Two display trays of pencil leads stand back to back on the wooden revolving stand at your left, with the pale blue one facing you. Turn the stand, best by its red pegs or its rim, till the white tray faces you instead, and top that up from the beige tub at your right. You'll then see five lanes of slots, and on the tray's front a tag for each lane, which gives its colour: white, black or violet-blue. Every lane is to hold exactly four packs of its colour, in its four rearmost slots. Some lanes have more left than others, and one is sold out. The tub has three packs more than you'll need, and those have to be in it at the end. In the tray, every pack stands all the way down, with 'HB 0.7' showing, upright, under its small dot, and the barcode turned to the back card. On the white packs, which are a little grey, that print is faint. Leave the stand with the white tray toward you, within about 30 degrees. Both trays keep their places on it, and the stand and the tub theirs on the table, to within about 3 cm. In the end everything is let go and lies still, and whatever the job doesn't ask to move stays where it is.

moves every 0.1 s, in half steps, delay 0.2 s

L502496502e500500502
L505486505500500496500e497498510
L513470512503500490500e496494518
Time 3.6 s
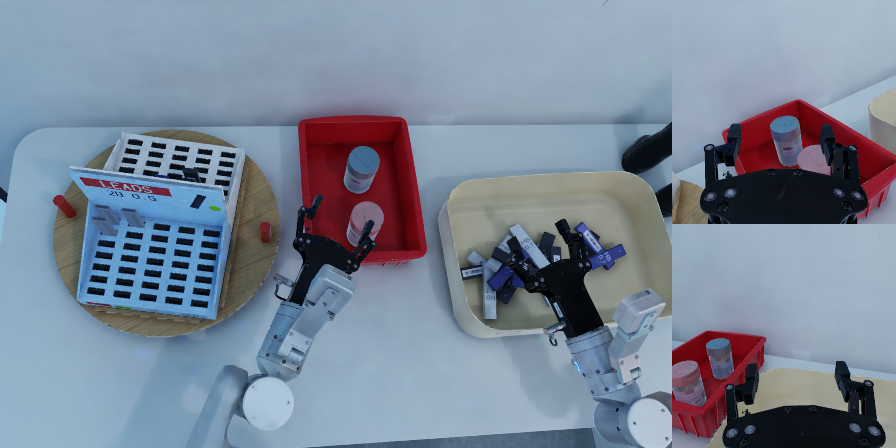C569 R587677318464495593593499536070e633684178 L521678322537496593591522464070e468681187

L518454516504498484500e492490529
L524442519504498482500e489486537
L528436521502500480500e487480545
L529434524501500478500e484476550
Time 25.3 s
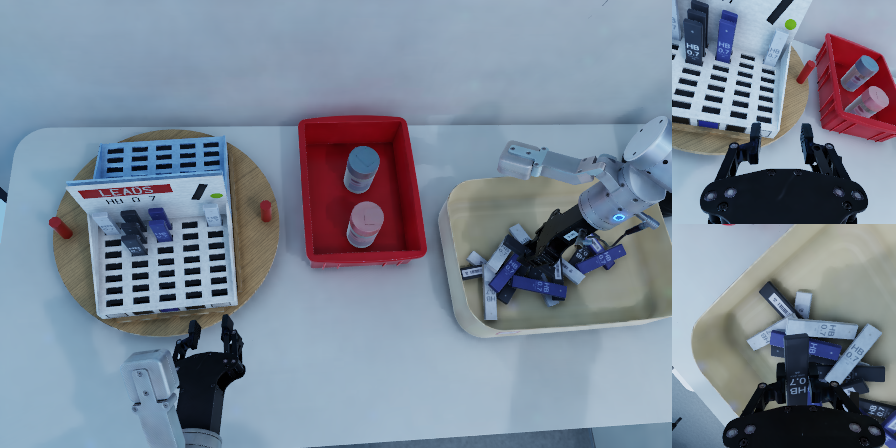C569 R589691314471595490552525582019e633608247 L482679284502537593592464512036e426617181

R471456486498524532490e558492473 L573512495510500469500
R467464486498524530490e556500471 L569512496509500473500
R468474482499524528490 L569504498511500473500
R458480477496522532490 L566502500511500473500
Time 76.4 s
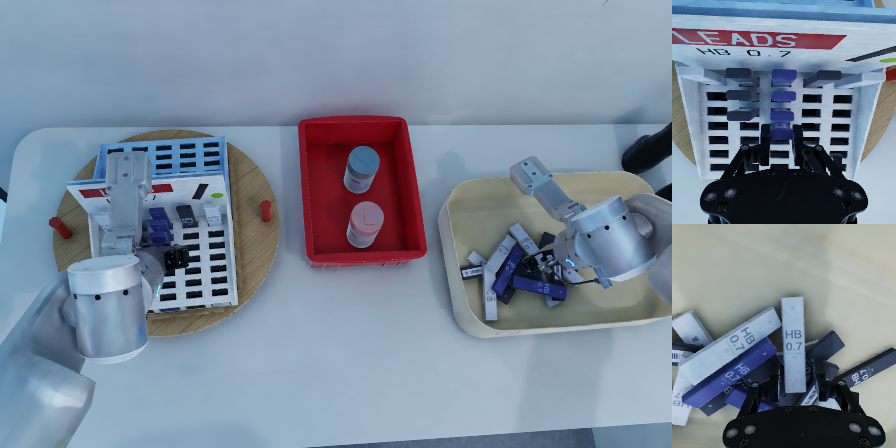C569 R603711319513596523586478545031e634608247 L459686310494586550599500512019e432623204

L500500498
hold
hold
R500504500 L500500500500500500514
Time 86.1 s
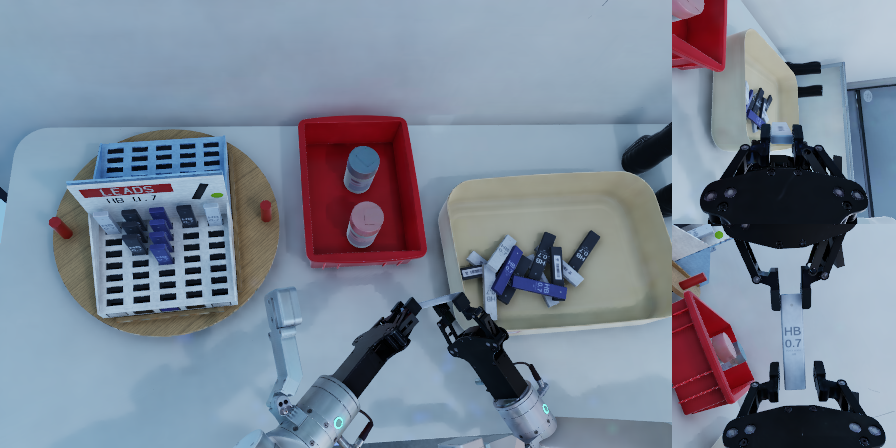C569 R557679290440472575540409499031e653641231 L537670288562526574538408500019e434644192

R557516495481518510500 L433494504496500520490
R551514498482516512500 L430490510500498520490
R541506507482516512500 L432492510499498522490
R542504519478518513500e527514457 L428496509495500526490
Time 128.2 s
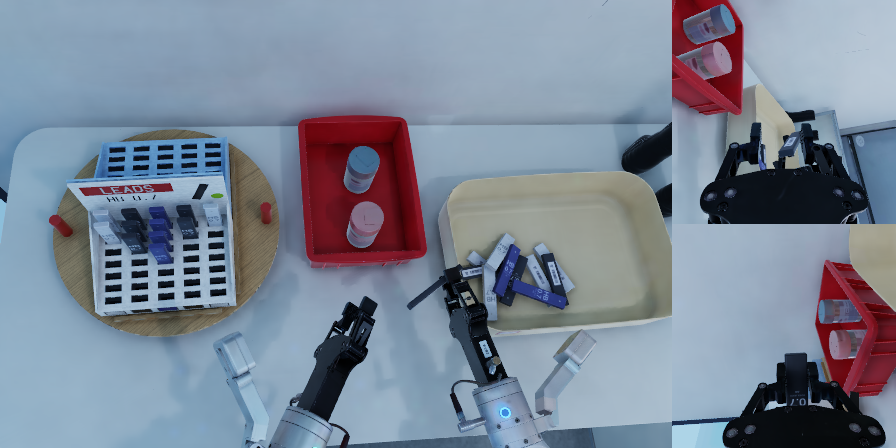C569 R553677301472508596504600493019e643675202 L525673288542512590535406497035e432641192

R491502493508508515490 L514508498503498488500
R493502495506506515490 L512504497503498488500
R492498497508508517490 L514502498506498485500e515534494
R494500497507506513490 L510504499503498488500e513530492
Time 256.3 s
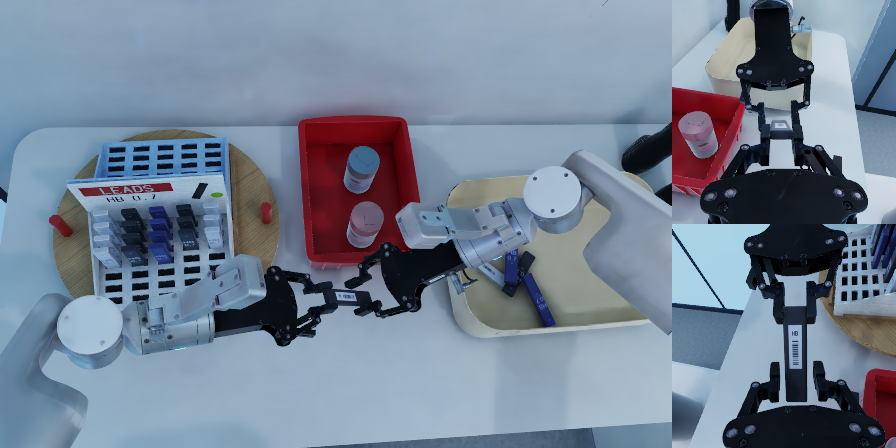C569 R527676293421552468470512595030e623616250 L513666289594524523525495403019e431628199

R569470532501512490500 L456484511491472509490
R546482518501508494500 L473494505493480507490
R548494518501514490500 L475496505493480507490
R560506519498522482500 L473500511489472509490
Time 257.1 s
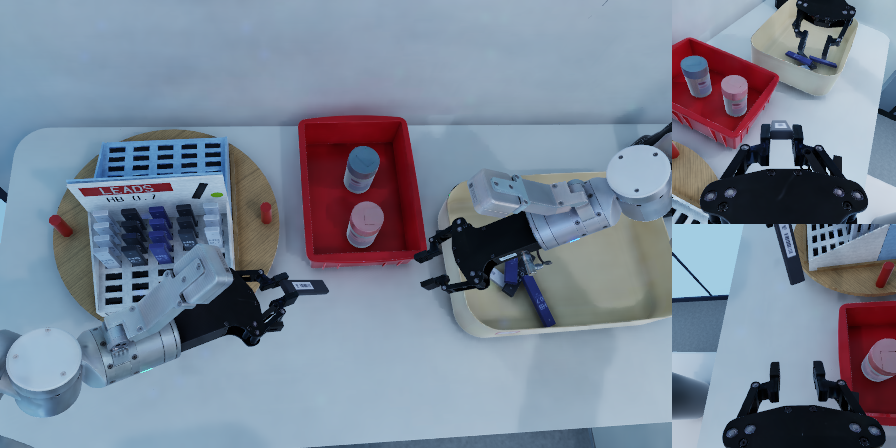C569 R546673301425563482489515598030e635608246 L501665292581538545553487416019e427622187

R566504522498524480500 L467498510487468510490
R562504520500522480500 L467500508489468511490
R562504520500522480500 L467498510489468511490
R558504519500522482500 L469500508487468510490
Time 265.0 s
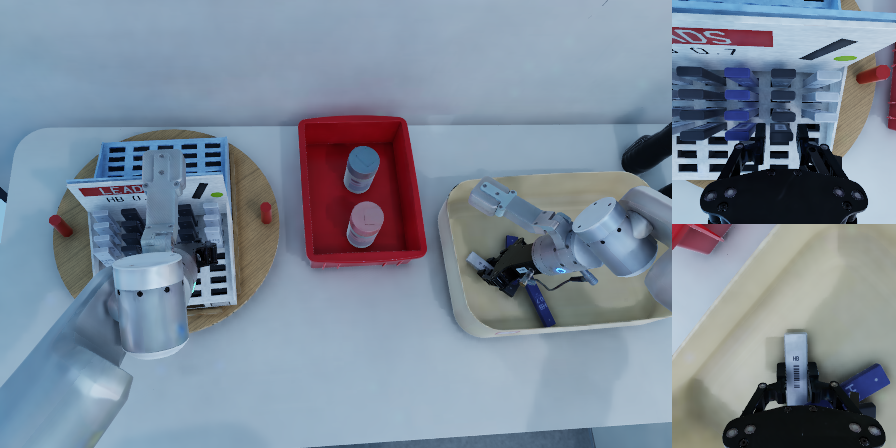C569 R583716315476596513564506576019e635616247 L468686311494586550599500512028e434624207

R471490521 L507438475512508499500
R478480515 L512434467520512498500
R484476512 L510440465521512496500
R491452509 L524454467521516496508
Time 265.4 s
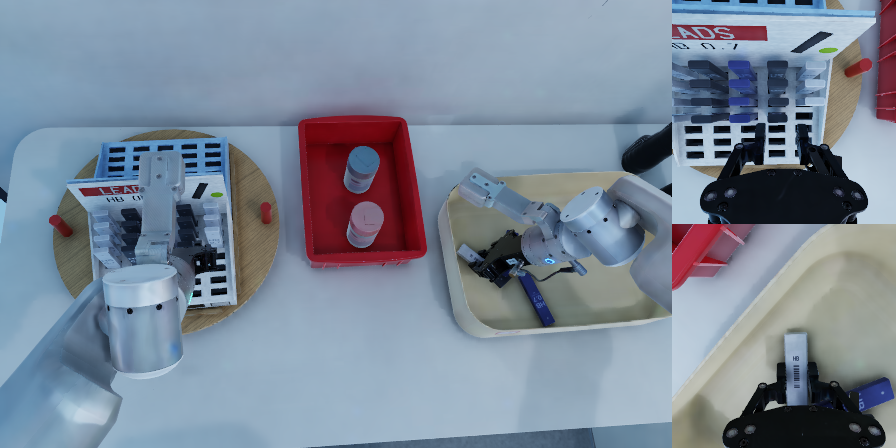C569 R579714318476596513564506576019e632615248 L470675305498582558600498506028e431621200

R498432502 L538464468521522494508
R494418501503492506490 L544486473515522494506
R488418499505486511490 L534498482510516497500
R488418497505486511490 L536504484508516497500
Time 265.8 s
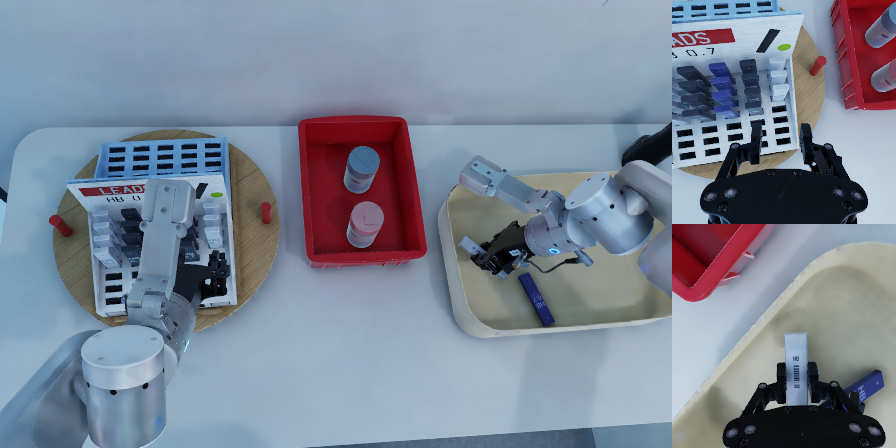C569 R577704318474596512562507578019e632610248 L476668301509574567600495493035e427620191

R494446499503492506490 L524506489504512497500
R490446499505490509490 L521508490504510497500
R481438490505484513490 L531506492506514497500
R477424491504480515490 L538508486506516497500
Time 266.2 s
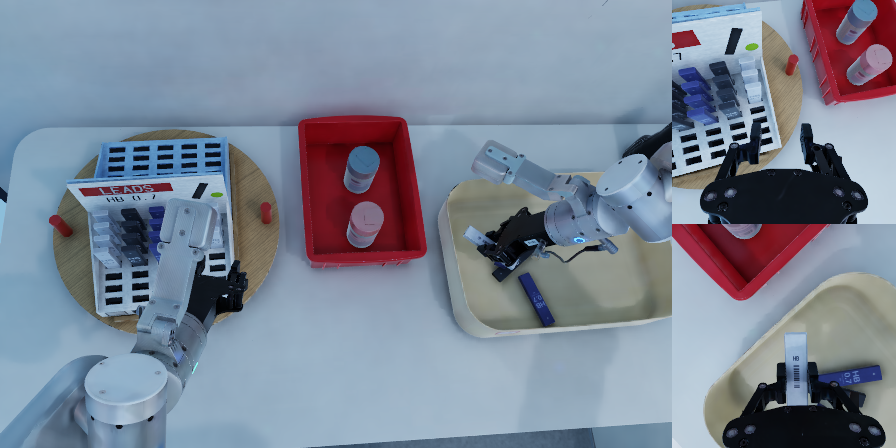C569 R575693317467594512555508583019e636604246 L482668299516569570598494483035e427620188

R488450497503488508490 L521506490504508498500
R479464489505486511490 L530508487506512497500
R461464475506478517490 L544506487511520495500
R451468470506474519490 L551510482509522495500
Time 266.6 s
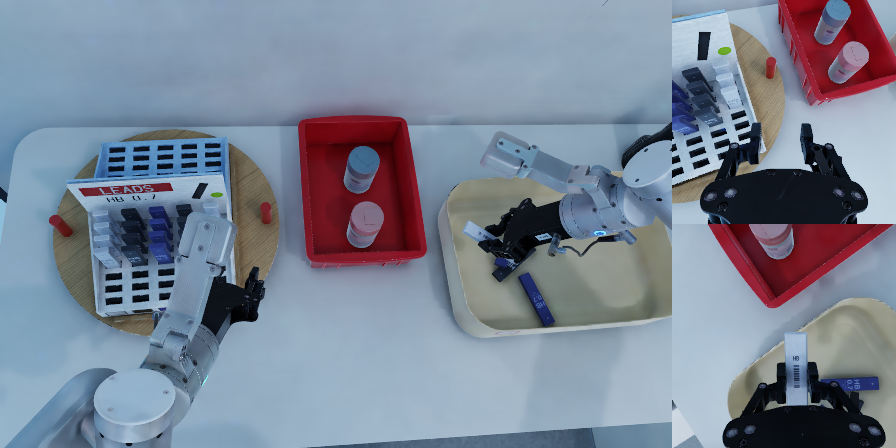C569 R569682314456589510542510590019e639600244 L490668297526564572596493471035e426620186

R451480470506476517490 L548510484509520495500
R453494470506478515490e512522499 L546510483509520495500
R453504468504478515490e510528501 L544510483509520495500
R456508466502480516490 L544508485509520495500
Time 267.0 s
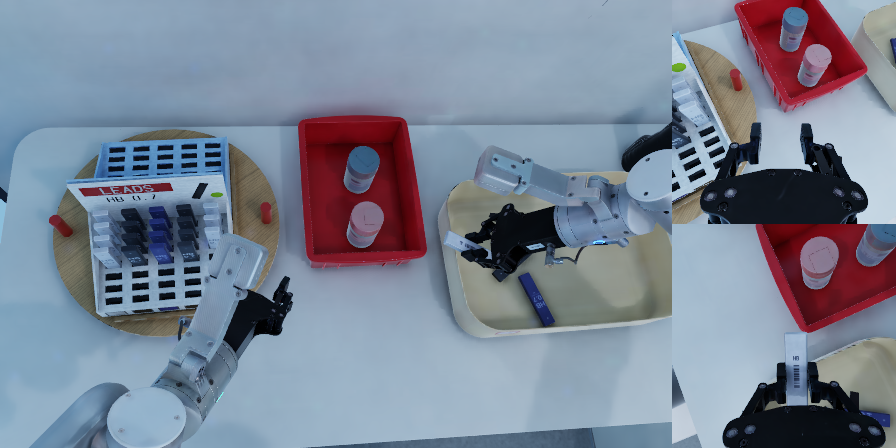C569 R560678309445584506524509597019e640601243 L500669295539557572590492457035e426621185

R457508469502482514490 L542508485509520495500
R461506471503482512490 L542508485509522495500
R461506471503482510490 L540510487511522495500
R461506471503482512490 L535510490511522495500
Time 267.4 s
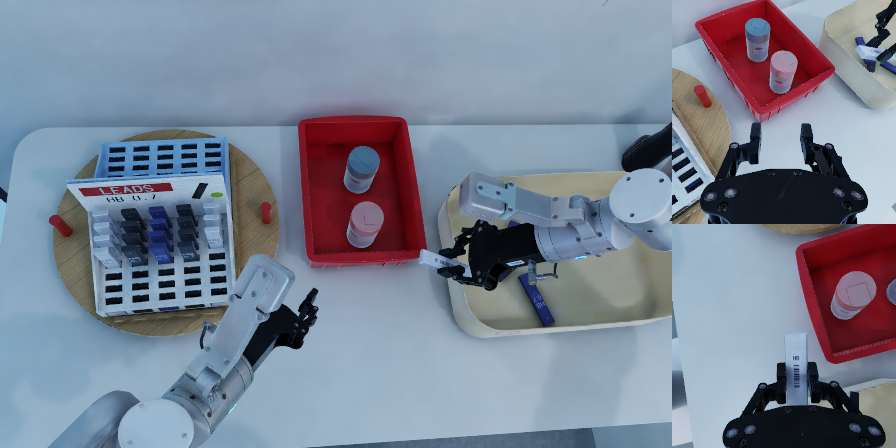C569 R551680304437578500510508599019e641605244 L508669292552550569582494443035e426621185

R463506473503482512490 L534510488509522495500
R467506476503482512490 L531508490511522495500
R468504478503482512490 L529508489511522493500
R472504481502480514490 L527510491511524493500
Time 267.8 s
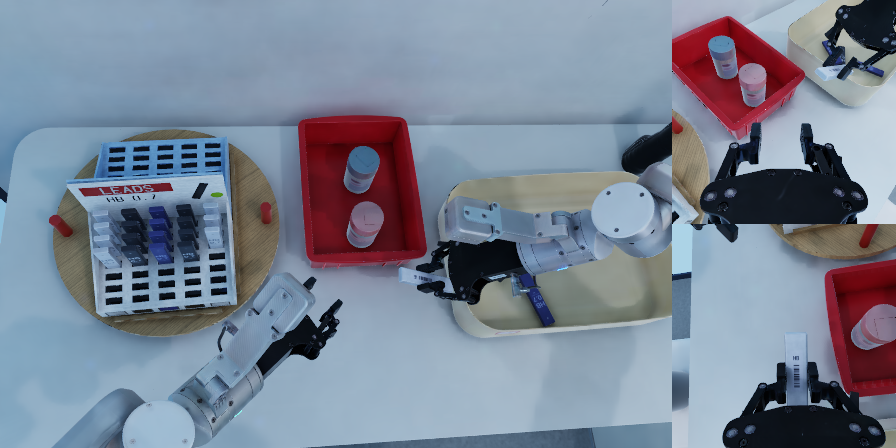C569 R544681299431572493496506600019e639608245 L515669290565542564571496430035e427623186

R472506481504478515490 L525510491511524495500
R476506483504480515490 L523508493511524495500
R476504483504480515490 L523506493513524495500
R487504492501488508490 L512508497506514497500
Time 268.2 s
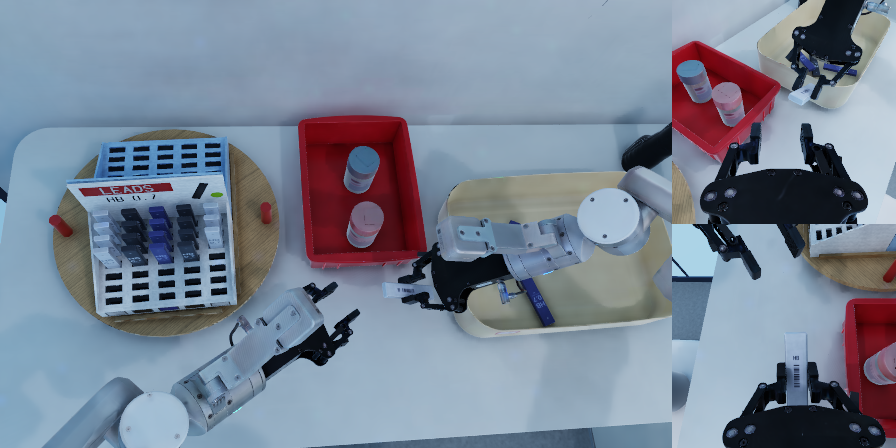C569 R539681295425565484481501598019e636612246 L521670288577534554557501418035e427625189

R487504492501488508490 L512508497504512497500
R485500492503486510490 L515504496506514497500
R489502493503488508490 L511506495506512497500
R489502493503490508490 L511506495504510497500
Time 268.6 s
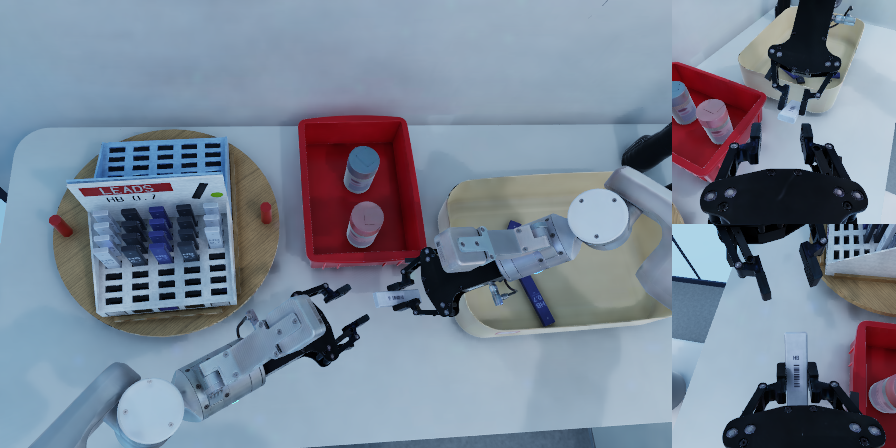C569 R536682293423560478471498596019e634615247 L523670288583529548549504413035e428626192

R489500493503488508490 L511506495504512498500
R491502493501490506490 L511506495504510498500
R491502495501490506490 L508504497504510498500
R489500493501490508490 L511504495506512499500
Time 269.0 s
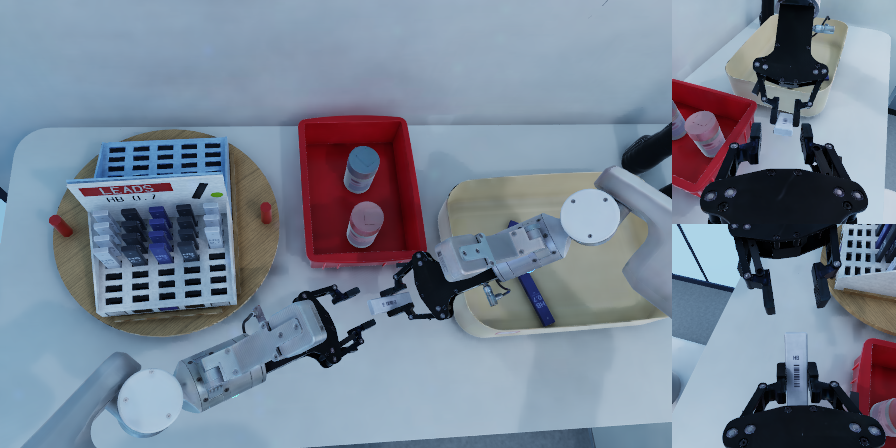C569 R535682292422557474465495594019e631618248 L525670287586526544544506410035e429628194

R492500497502494504490 L506504499504506498500
L504506498
L502506498
L500502498
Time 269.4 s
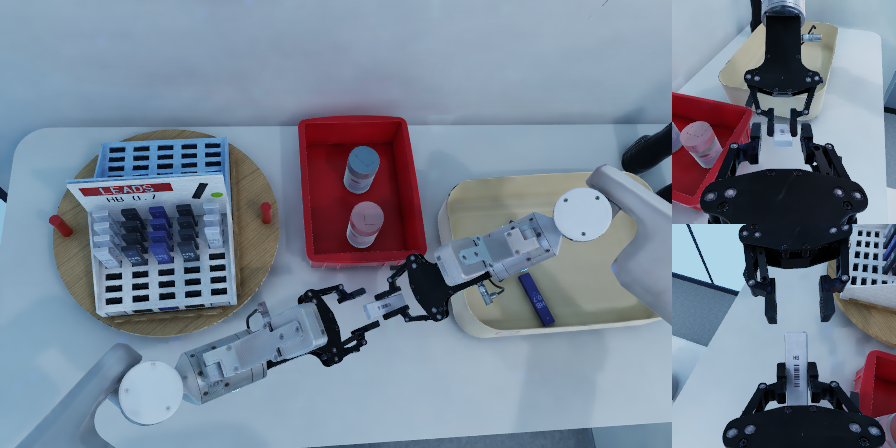C569 R534682291421555471461493592019e629619249 L526671287588524540540508409035e430629196

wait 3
L504512500500502496493
L508520501501502494493
L508524501500502496495
L506514501
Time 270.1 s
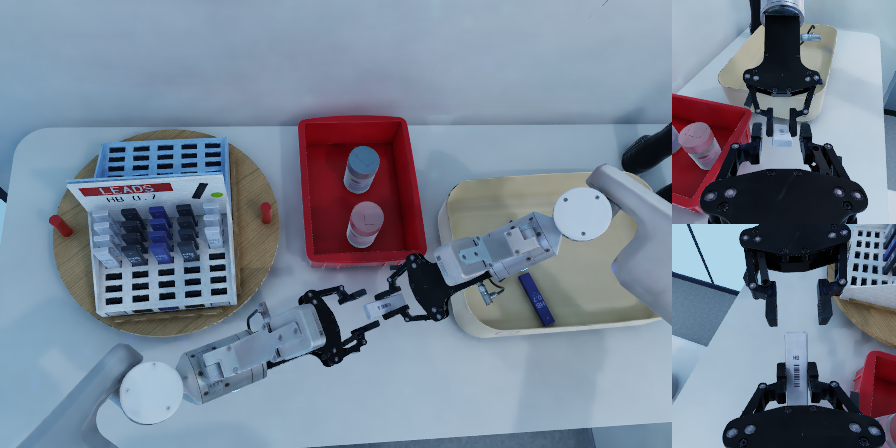C569 R533682291421555471461493592019e629619249 L527672287589522540539508408030e430630196

L504512502500500498500
L506512503500500496500
L506516503
L506516501500502496500
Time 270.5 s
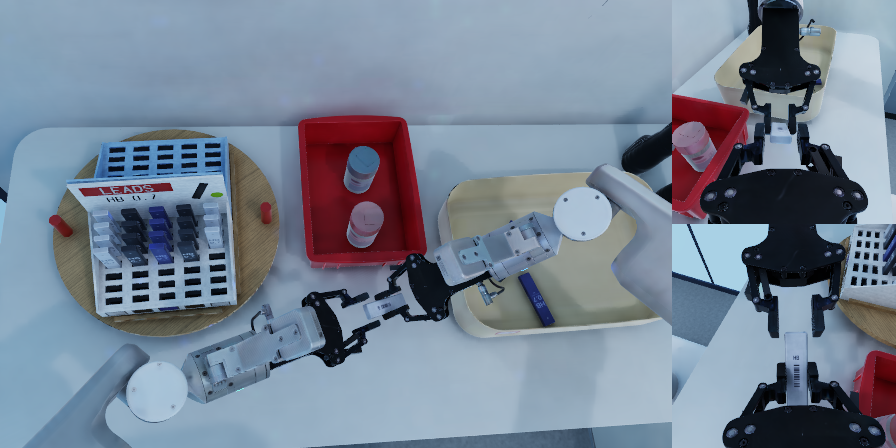C569 R533682291421555471461493592019e629619249 L528675287590520540539508408029e431632198

L506514501
L504510500
hold
L502500500502500500480
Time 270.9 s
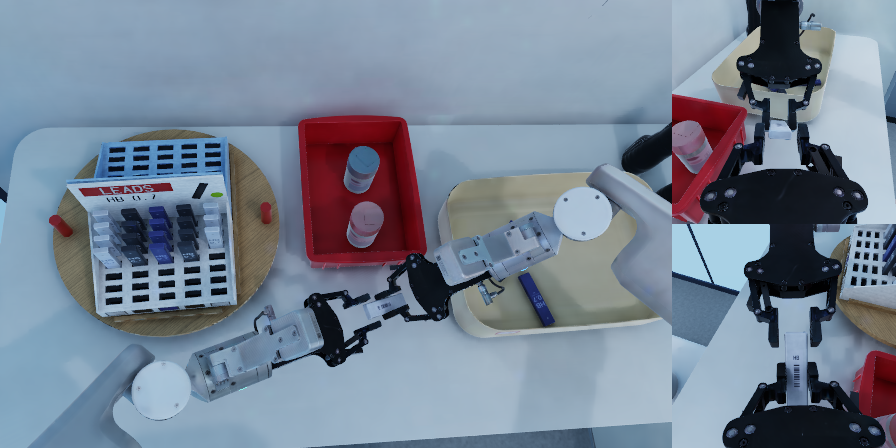C569 R533682291421555471461493592019e629619249 L529677288590518539538507408029e432633199

L502500500502500500480
L500500500500500500487
L500500500500500500491
L500500500500500500491
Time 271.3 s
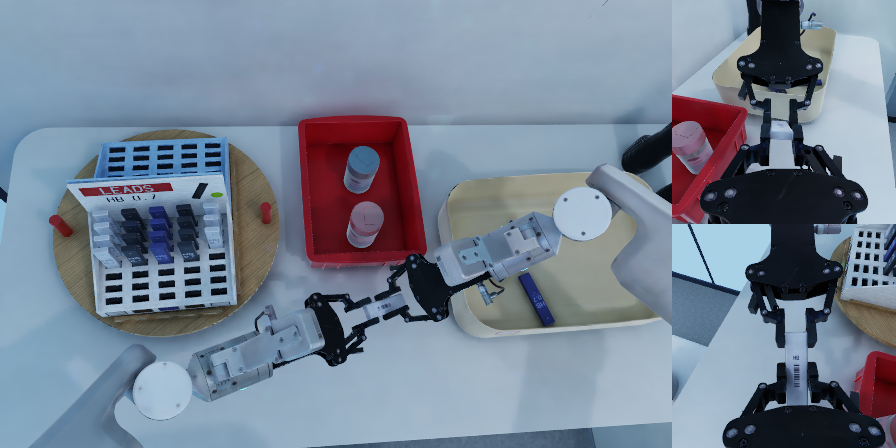C569 R533682291422555471461493592019e629619249 L529677288590518539539508408019e432633199

L500500498500500500491
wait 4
R500500500500500500514
R500500500500500500513
R500500500500500500510
hold
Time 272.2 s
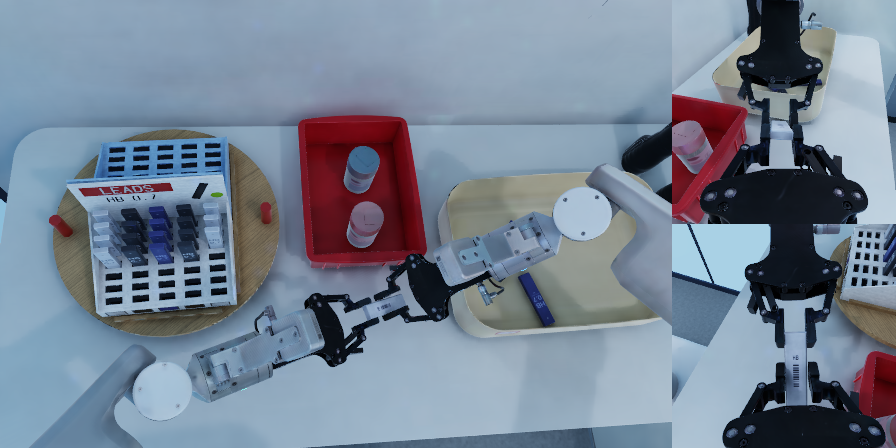C569 R533682291421555471461493592029e629619249 L529677287590518539538508408019e432633199

hold
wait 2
R510494503 L478482495498498500490
R519486506 L457464487496494502490
R525482511 L446468499491480505490
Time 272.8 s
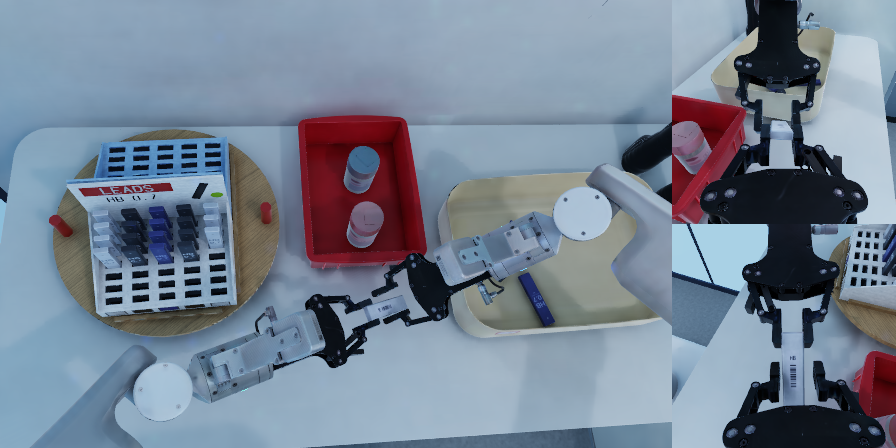C569 R534682291422555470461493592030e630619249 L528677287590518539538506408019e431632197

R525480511 L446480512485470508490
R525482511 L452488514481468508490
R525482511 L456486517483468508490
R523484509 L458490517483468510490
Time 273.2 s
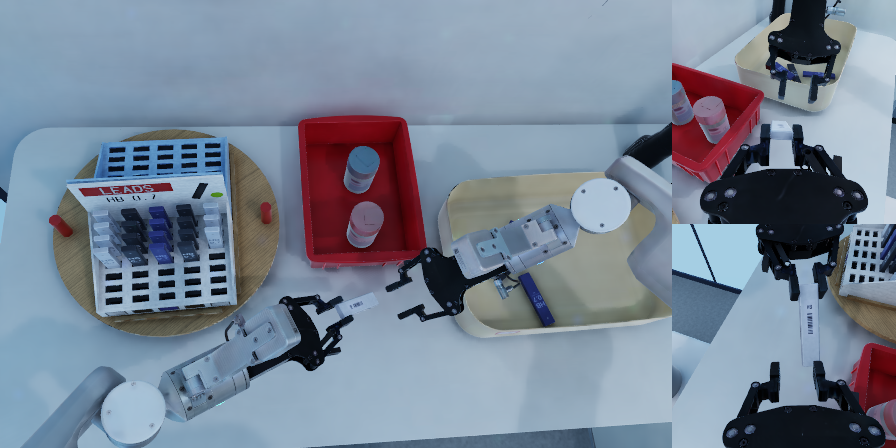C569 R539679293422555471461493592030e632618248 L517673288581527552555499416019e428626189

R523484507 L458488517483468508490
R524486505 L458488517483468508490
R524488503 L458488517483468508490
R522490499 L460486517483468508490
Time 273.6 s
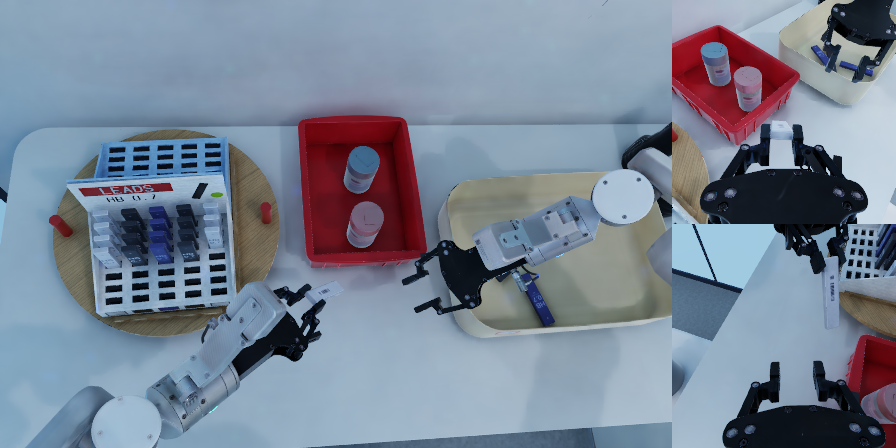C569 R544676294422555471461493592030e635616247 L507673292562542566576492435019e426622184

R523490497 L460488517483468510490
R523492497e513482495 L460488517483470510490
R521494496e511482495 L462486518483470508490
R523498497 L463486520483470508490
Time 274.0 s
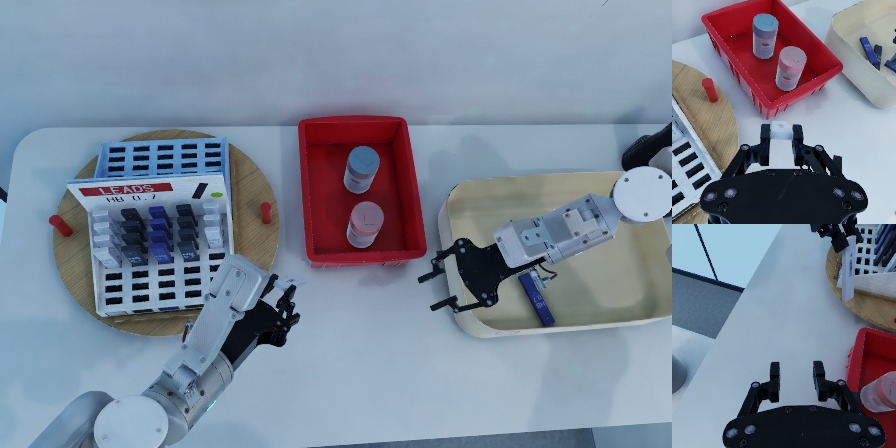C569 R549674294421555471461493592030e638615246 L497672295541556572590489457019e426621184

R521496494 L465486520483470508490
R519496494 L463486520485470508490
R519498494 L463486520485470508490
R517498494 L465488520485472508490
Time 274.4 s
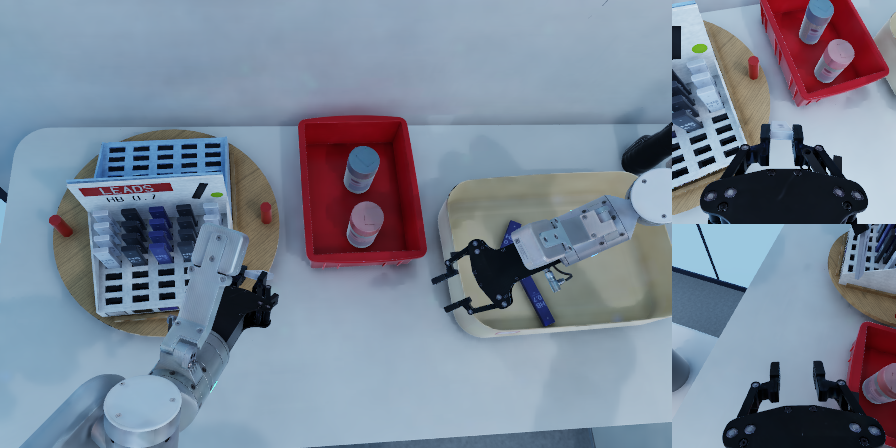C569 R552673293421555471461493592030e640613245 L489671298523567571597490478019e427621188

R519498494 L469486520485474506490
R517498494 L473492523485476506490
R517500494 L477496525487480507490
R515500494e504486497 L485502526487486505490
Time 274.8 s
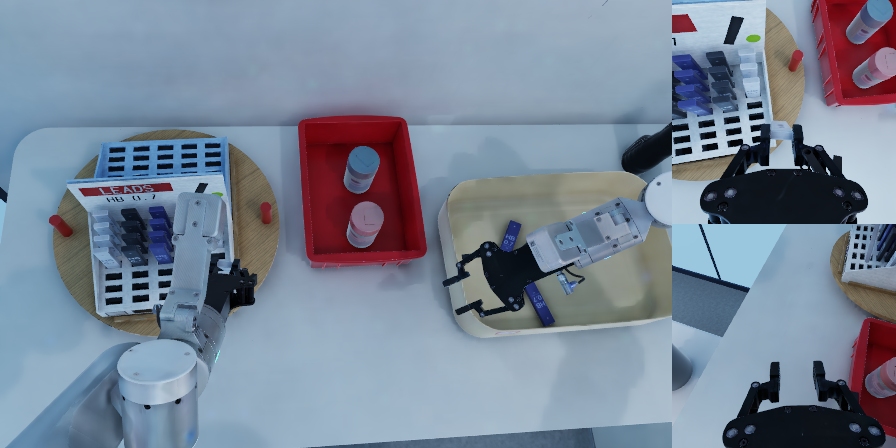C569 R556673292421555471461493592030e642612244 L481671301505576564600494499019e429622196

R515500496e504484497 L487508527488488503490
R514498498 L491512525490492501490
R513498495 L495512524492496501490
R506498497 L498506514
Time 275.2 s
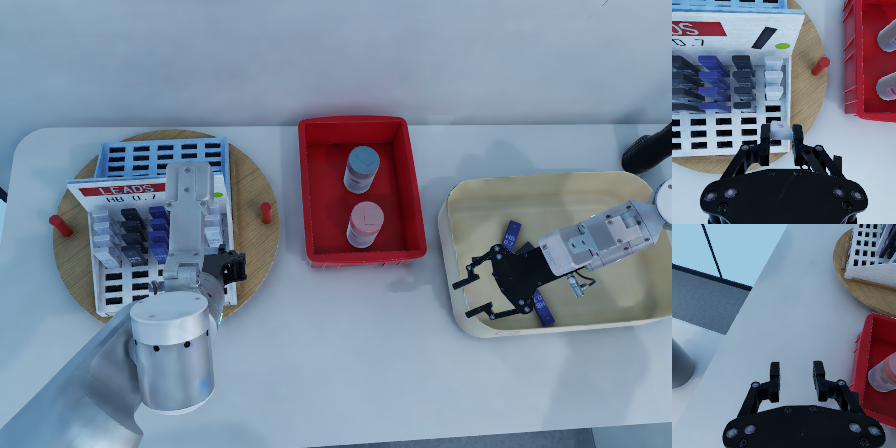C569 R558673292422555471461493592030e643610243 L478673306498582558600497509019e432622204

R506500497 L501506512496498500490
R506500497 L499508512494498499490
R506500497 L499508510
R506500497 L499506510496498502490
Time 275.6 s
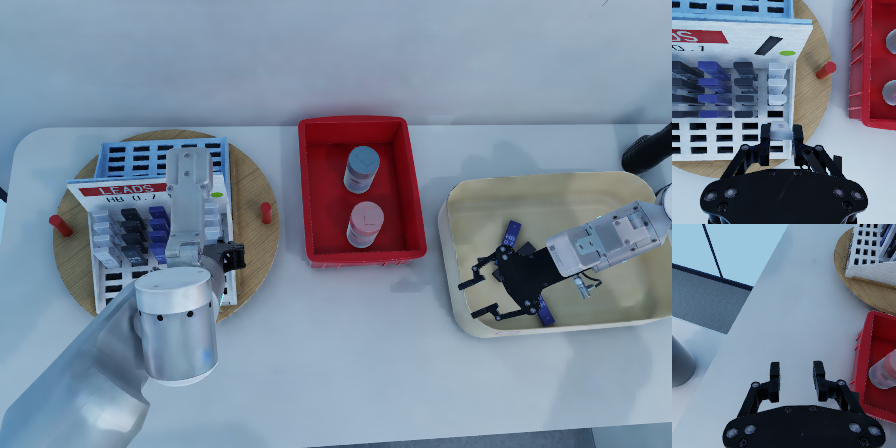C569 R560672291421555471461493592030e645610242 L477675309497584554599497510019e434622208

R506500497e498486500 L497508512
R506500497e498486500 L501504510496498500490
R504500497 L499504508
R502498496 L499504510496498500490
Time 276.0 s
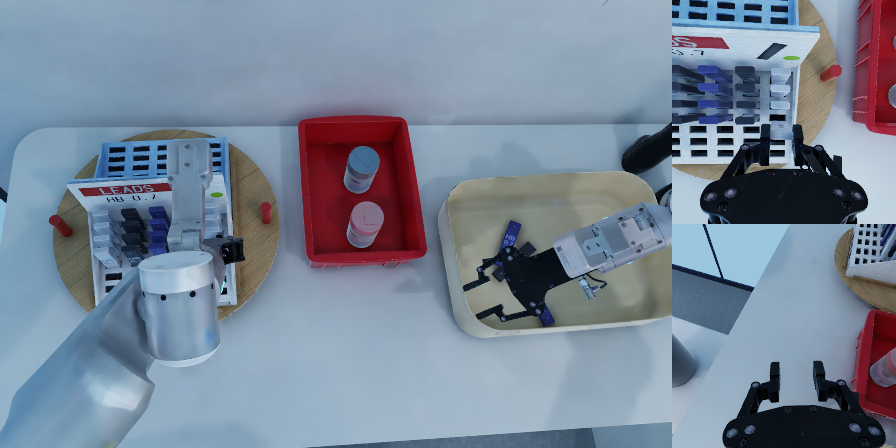C569 R561672291422555471461493592030e645609242 L477676310496585552599498512019e435623211

L499504506
L502500504
hold
hold
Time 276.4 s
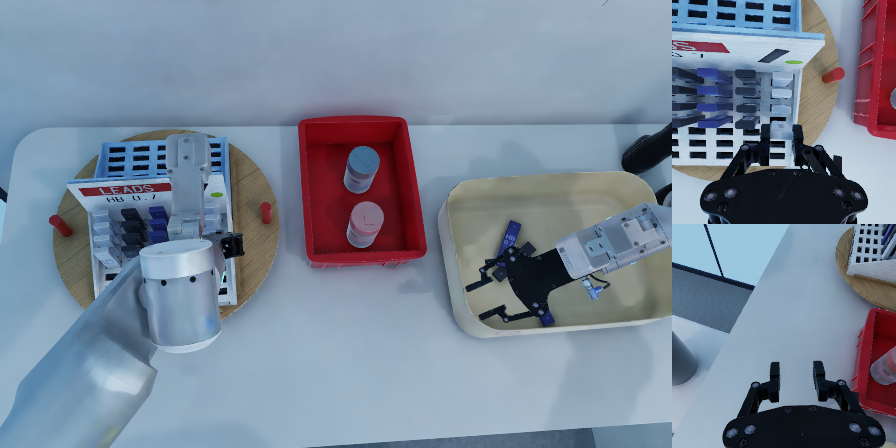C569 R562672291422555471461493592030e645608242 L477677311495586550599498513019e436623212

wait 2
L500506502500500502490
L500512504502500504490
L500510502
L502512498
L502512500
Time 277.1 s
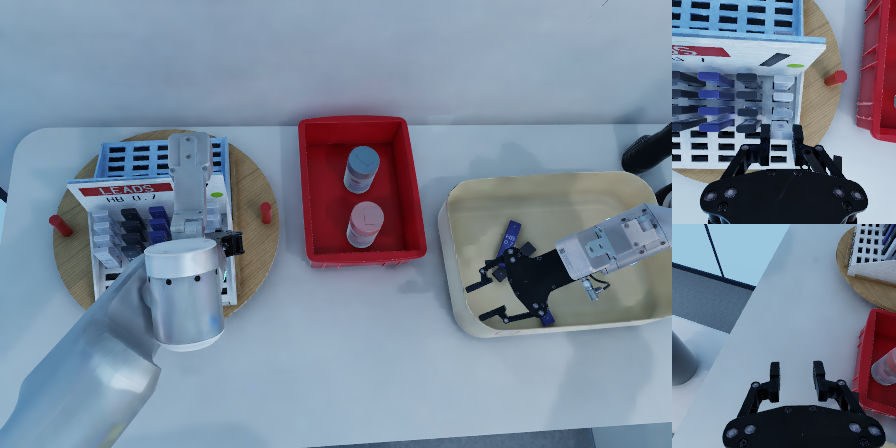C569 R562672291422555471461493592030e645608242 L476678312493586551599500513019e437623212

L502514500
L502514500
L500516498
L500518498
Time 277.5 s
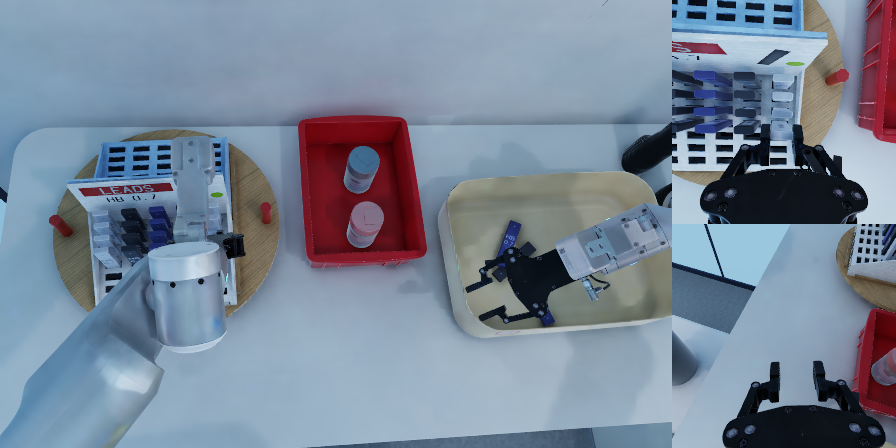C569 R562672291422555471461493592030e645608242 L476680312494586551599500513019e437624212

L500514498
L500514500
L500516500
L500514500
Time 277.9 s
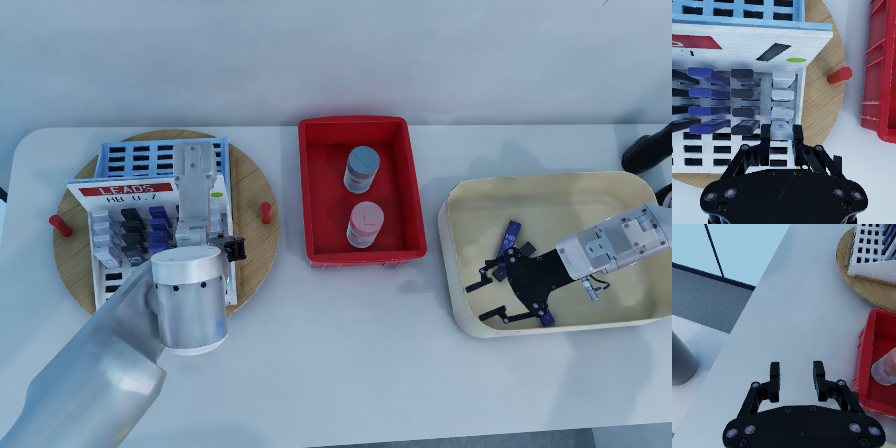C569 R562672291422555471461493592030e645608242 L476683312494586551599500513019e437625212

L500514498
L500514500
L500516500
L500514500
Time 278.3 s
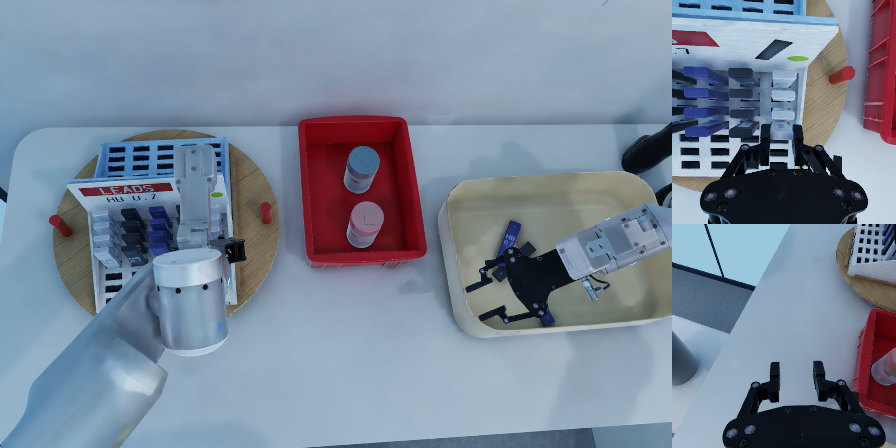C569 R562672291422555471461493592030e645608242 L476685312494586551599500513019e437625212

L500514500
L500514498
L500500500
L500500500500500500490
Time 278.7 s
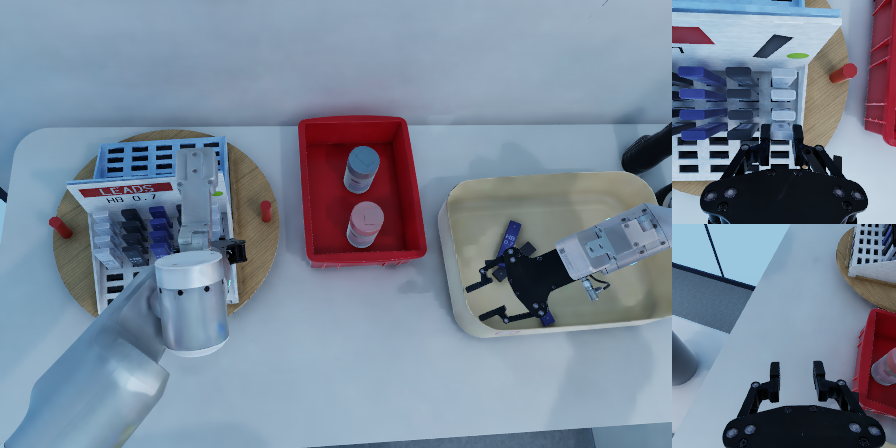C569 R562672291422555471461493592030e645608242 L477686313494585552599499513019e437626212

hold
hold
hold
L500502500500500500514
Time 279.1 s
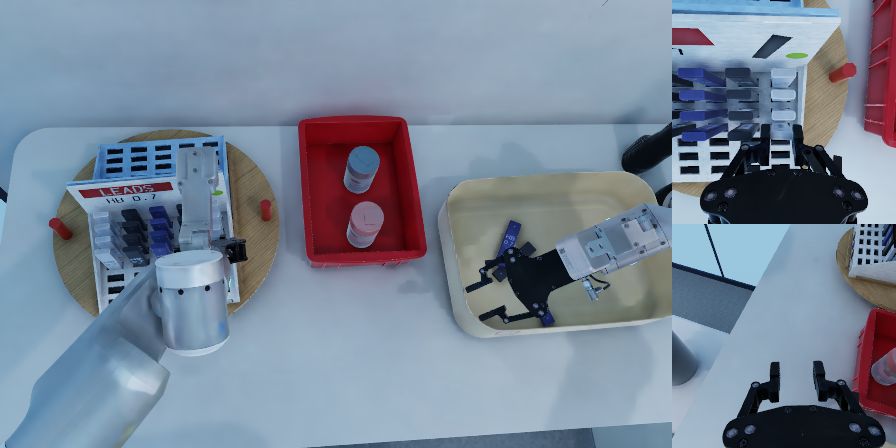C569 R562672291422555471461493592030e645608242 L477686313494585552599500513019e437626213

L500502500500500500509
L500502500500500500506
hold
hold
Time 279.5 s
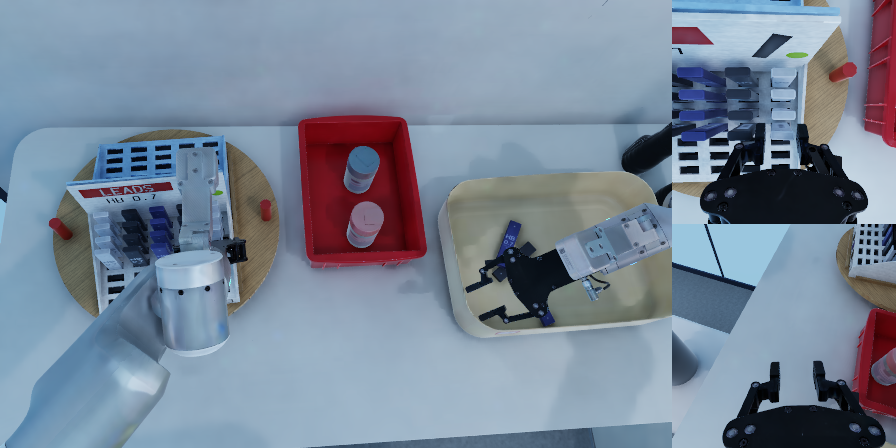C569 R562672291422555471461493592030e645608242 L477686313494585552599500513028e436625212

hold
L500476486504500500500
L500452470506500501500
L492452453518500502500
L484466446526500503500
L483486438522500503500
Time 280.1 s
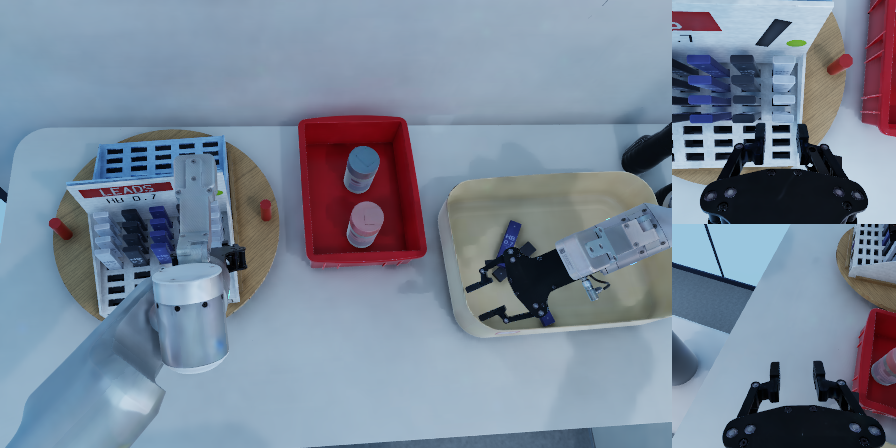C569 R562672291422555471461493592030e645608242 L476679308493582557599500513028e434624206

L489494458512500501500
L492496465510500501500
L492494469512500501500
L492496467510500501500
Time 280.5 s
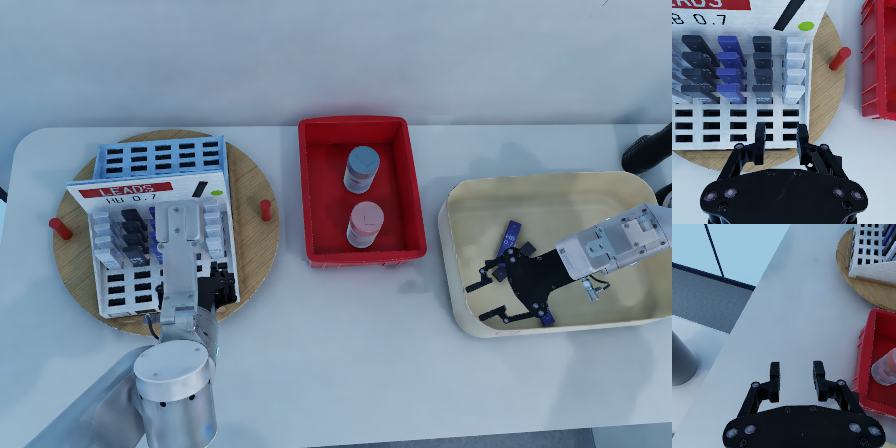C569 R562672291422555471461493592030e645608242 L474677299492574567599499513028e428623194

L493498473508500501500
L495498477508500501500
L496498481
L496498483504500500500
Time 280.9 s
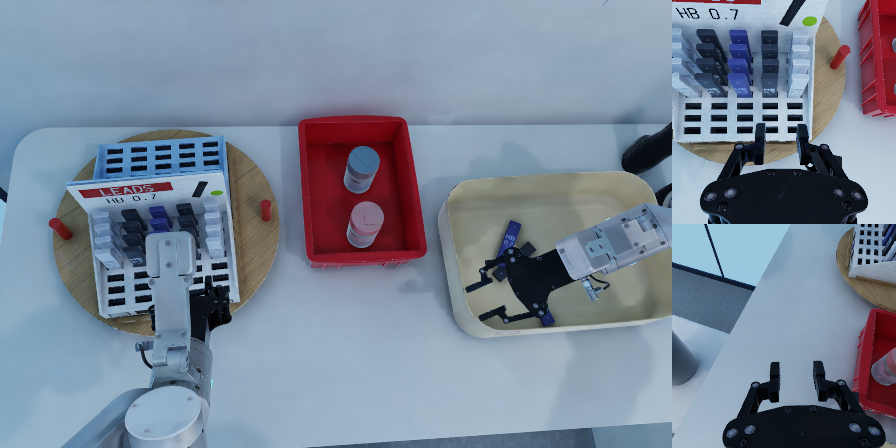C569 R562672291422555471461493592030e645608242 L473676294492568572599499513028e427621187

L496496485506500501500
L496498483506500501500
L497500488
L499502492
